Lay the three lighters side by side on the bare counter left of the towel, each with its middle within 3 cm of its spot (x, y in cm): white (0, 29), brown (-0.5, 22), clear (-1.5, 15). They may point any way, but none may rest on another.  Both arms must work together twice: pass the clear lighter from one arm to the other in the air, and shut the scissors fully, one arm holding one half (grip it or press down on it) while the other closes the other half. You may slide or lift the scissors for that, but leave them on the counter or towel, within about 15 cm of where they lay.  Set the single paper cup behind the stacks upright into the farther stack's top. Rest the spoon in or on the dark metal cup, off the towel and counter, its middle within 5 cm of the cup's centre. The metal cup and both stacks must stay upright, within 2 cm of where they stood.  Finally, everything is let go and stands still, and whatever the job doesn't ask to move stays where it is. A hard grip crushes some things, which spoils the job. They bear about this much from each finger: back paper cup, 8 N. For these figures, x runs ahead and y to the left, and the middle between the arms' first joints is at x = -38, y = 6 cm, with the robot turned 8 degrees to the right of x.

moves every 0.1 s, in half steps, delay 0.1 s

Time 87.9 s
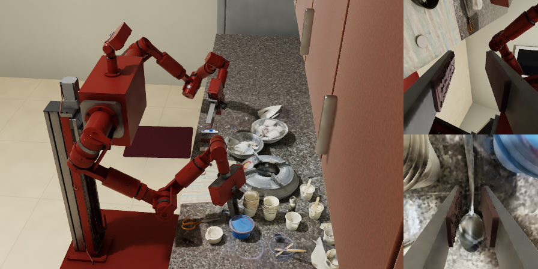C534 R529810567523596483442500419018e465779559 L505765653475544414487410458030e492770764

hold
Re497504508
Re497504508
hold
hold
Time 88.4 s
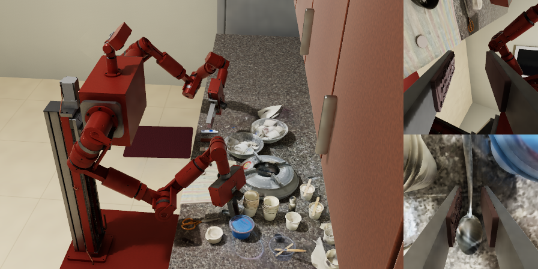C534 R529810566523596483441499419018e465779559 L505765653475544414487410458030e492770764

hold
hold
R500500500500500500482
R500500500500500500482
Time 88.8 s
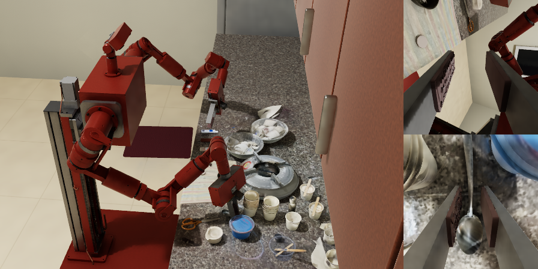C534 R529810567523596483441499419008e465779560 L505765653475544414487410458030e492770764

R500502500500500500493
R500502500500500500493
R500500500500500500493
R501478508
R500456518
R481448528502500482493
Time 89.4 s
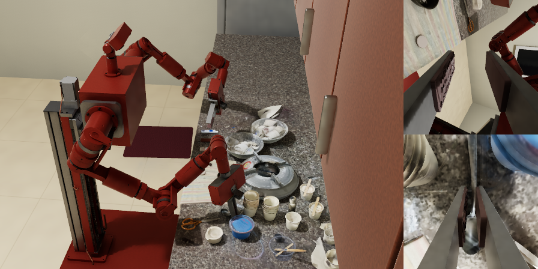C534 R529808568522596483441499419008e465779561 L505765653475544414487410458030e492770764

R464448536504500465493
R456454539504498463493
R456454537504500463493
R456452537504500465493
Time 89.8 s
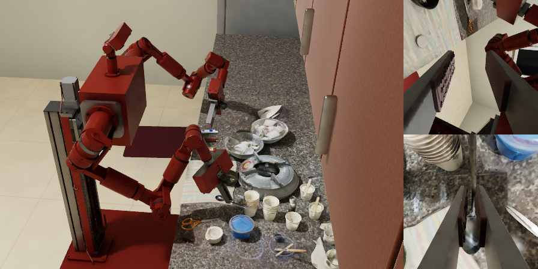C534 R522796575545588485444515419008e460784563 L505765653475544414487410458030e492770764

R456452539504500465493
R474474523502500480493
R494496505e501502490
Re505498489
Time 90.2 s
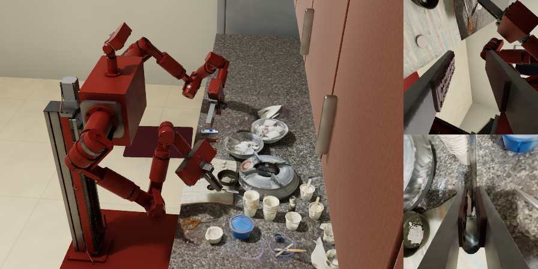C534 R515788582561578487448528419008e454788566 L505765653475544414487410458030e492770764

hold
hold
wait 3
R500500504500496500493e500500500
R506500513496488502493e504496502
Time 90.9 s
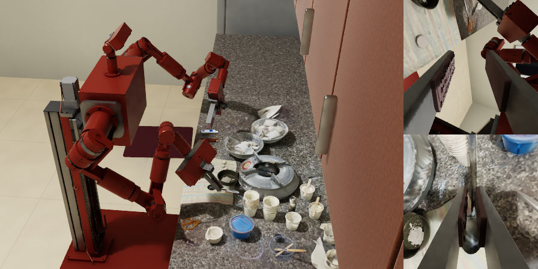C534 R515788582561578488448528419008e455788565 L505765653475544414487410458030e492770764

R511500525491478505493e511490507
R514498537487468508493e515486508
R518496548483458510493e519480512
R519494558481450510493e522478514
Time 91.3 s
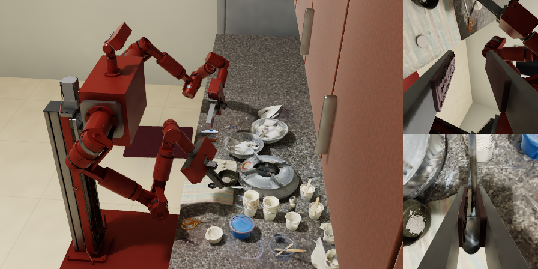C534 R517789588559580493465518408008e457786566 L505765653475544414487410458030e492770764

R515492565481444508493e522476514
R514492569481440508493e522474514
R510492571483436508493e524472515
R506488574483436506493e524470515
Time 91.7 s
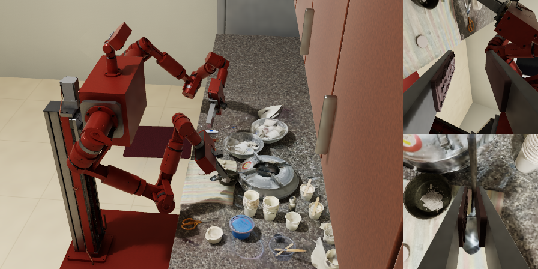C534 R521787604552585508515500401008e463779570 L505765653475544414487410458030e492770764

R502488572484436504493e522470516
R498488571486438504493e520472516
R495488565488442501493e520470516
R492486557490448501493e515474512
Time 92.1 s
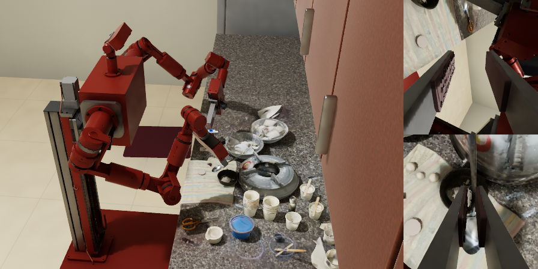C534 R521785618544587520554492416008e467774573 L505765653475544414487410458030e492770764

R492488549492454501493e514476513
R491488541496462498493e509482509
R493492529498474498493e507486507
R496496517498486500493e504490504
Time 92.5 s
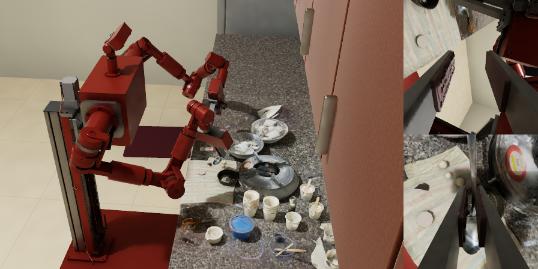C534 R519783628536589529578488438007e470770575 L505765653475544414487410458030e492770764

R499498506e502494502
hold
hold
hold
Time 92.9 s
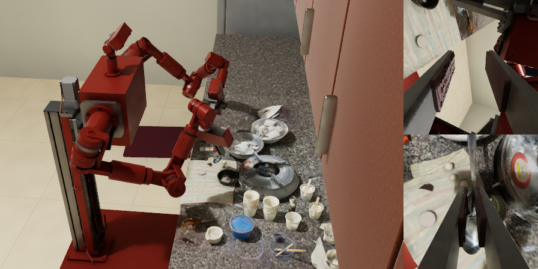C534 R519782629535589530580488442007e470769575 L505765653475544414487410458030e492770764

hold
R506510495498500502493e500502498
R516536482495500511493e498504496
R524562467494500521493e497506494
R524578459493502525493e497508492
R516576462493502523493e497508494
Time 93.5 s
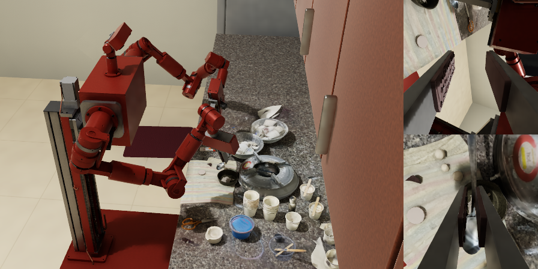C534 R523794624523594526582496443007e470769575 L505765653475544414487410458030e492770764

R507550475496500515493e498506496
R501520492e500502498
R500504500
hold
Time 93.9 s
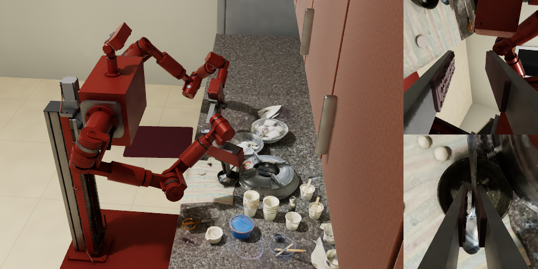C534 R524800621516596524582500443007e469770574 L505765653475544414487410458030e492770764

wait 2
R502502498
R502504498
R502506498
R502504500
R502504500
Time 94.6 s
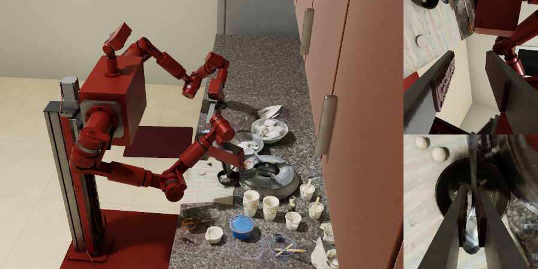C534 R525801620517596524582500442007e469770574 L505765653475544414487410458030e492770764

R502504498
R500504498
R500504500
R500504500
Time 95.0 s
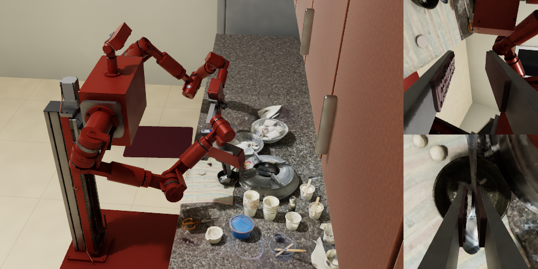C534 R525802620517596524582500442007e469771573 L505765653475544414487410458030e492770764

R500506500e505500489
R500506500e505500487
R502504498
R500504500
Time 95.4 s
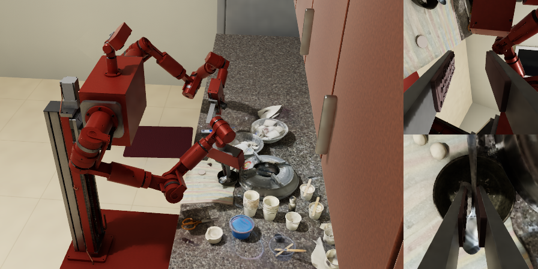C534 R524803621517596524582500443007e469771572 L505765653475544414487410458030e492770764

hold
hold
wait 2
R500500500500500500517
R500500500500500500517
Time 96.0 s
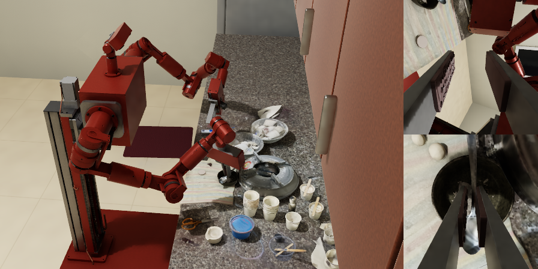C534 R524803621517596524582500443012e469771572 L505765653475544414487410458030e492770764

R502500500500500500508
hold
hold
hold
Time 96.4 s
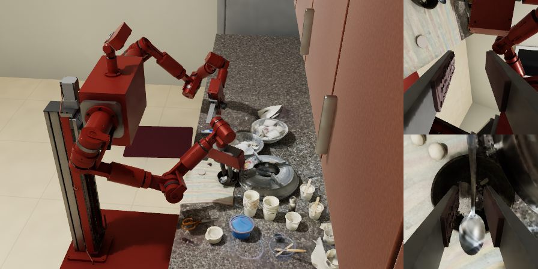C534 R525803621517596524582500443024e469771571 L505765653475544414487410458030e492770764

R500486500
R500470500
R521454473509504493500
R542442447516508484500
R547442434518510482500
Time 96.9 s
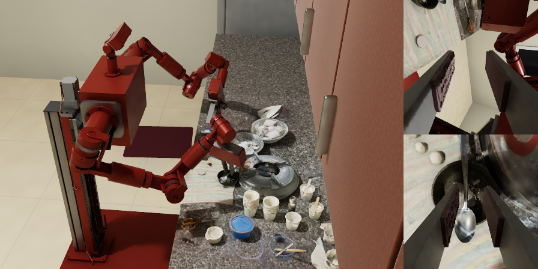C534 R529794615523593529580499440024e471770567 L505765653475544414487410458030e492770764

R547442436520510484500
R547442436520510484500
R547440436520510482500
R547442438518510482500
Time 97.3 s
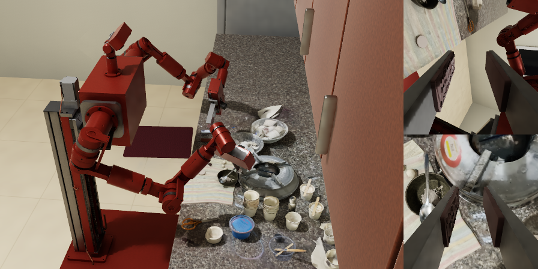C534 R538783603535585539576498435024e472770558 L505765653475544414487410458030e492770764

R547442438518510482500
R547440436520510484500
R547440436520510484500
R545440436520510482500e502492480
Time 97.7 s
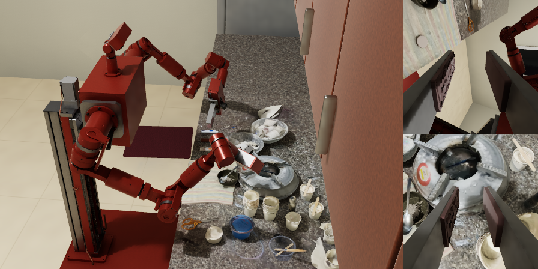C534 R548770590549573548571499429024e472769550 L505765653475544414487410458030e492770764

R545440436520510482500e502492484
R526468465511506491500
R507492491
hold
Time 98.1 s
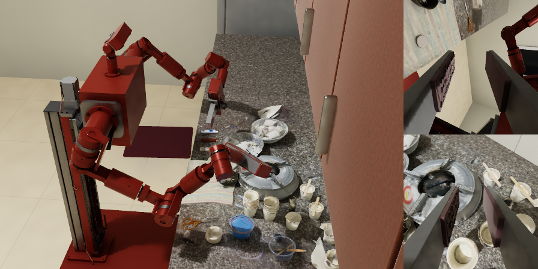C534 R555761579559562552566500425024e472768546 L505765653475544414487410458030e492770764

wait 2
R507506495e500500498
R526522477e499500490
R545542455e498500482
R557562435502500500500e495500476
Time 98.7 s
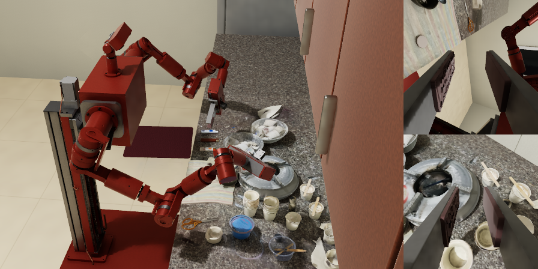C534 R559764577559562553567499426024e472768545 L505765653475544414487410458030e492770764

R558580427e495500472
R554594423e493500471
R544598427e493500471
R531590438e493500475
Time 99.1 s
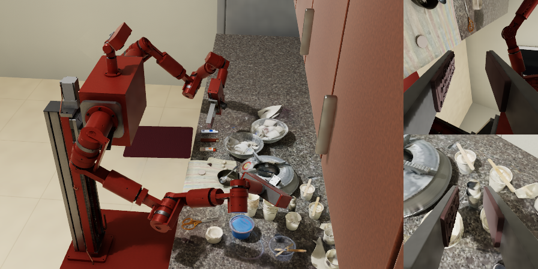C534 R572781561559561553568499426024e471768539 L505765653475544414487410458030e492770764

R519574456e494500481
R507546473e497500488
R501516490e500500496
hold
